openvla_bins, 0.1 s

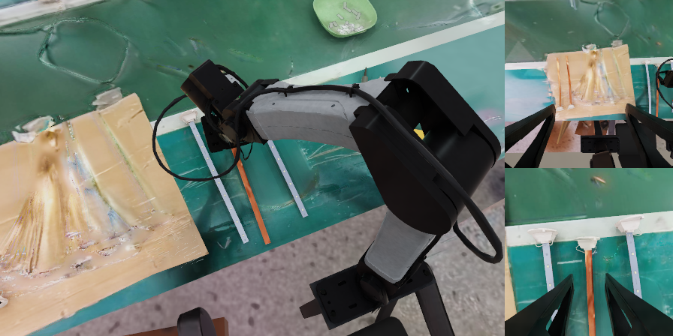R -46 -73 745, -15 -3 99, 95 -26 14, 45. L -349 8 400, -21 -3 98, 93 -31 19, 98. Camera 695, 3 -41 -91

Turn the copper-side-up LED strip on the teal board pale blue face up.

127 129 131 128 128 127 114 128 128 128 128 128 128 255
